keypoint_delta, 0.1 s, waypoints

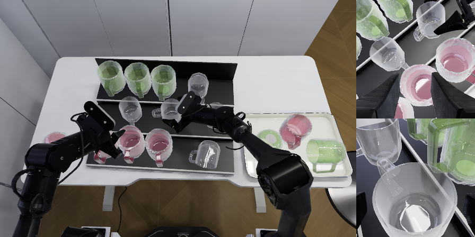R -34 765 433, -74 50 44, 51 0 86, 99. L -190 617 291, 34 71 62, 72 22 -66, 33. Camera 881, -2 89 46, 100 2 0

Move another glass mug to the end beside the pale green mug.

R494502505497501494500500503 L500500500497499503504501497
